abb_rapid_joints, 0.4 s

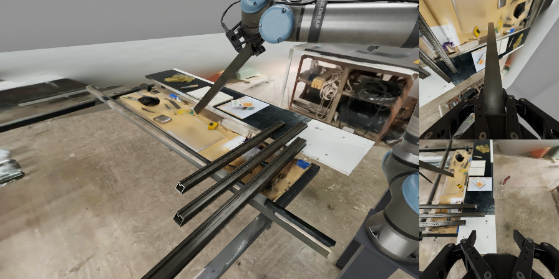R joints -73 -54 -110 -79 84 15, 368 -308 500, 48 2 -88, 1 -100 -1, 88. L joints -68 -99 -83 -72 38 -61, 687 158 524, 48 -65 -59, 77 0 63, 45. Camera 125 914 711, 60 -56 -57, -68 -73 0
T_ROB_R: MoveAbsJ [-73.3,-53.5,-110.5,-79.1,84.0,14.7], vmax, fine, tool0;
T_ROB_R: g_MoveTo 87.6;
T_ROB_L: MoveAbsJ [-68.1,-98.5,-82.8,-71.7,37.7,-60.7], vmax, fine, tool0;
T_ROB_L: g_MoveTo 44.6;

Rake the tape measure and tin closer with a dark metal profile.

T_ROB_L: MoveAbsJ [-66.5,-114.5,-76.4,-51.2,35.2,-64.1], vmax, fine, tool0;
T_ROB_L: g_MoveTo 4.4;
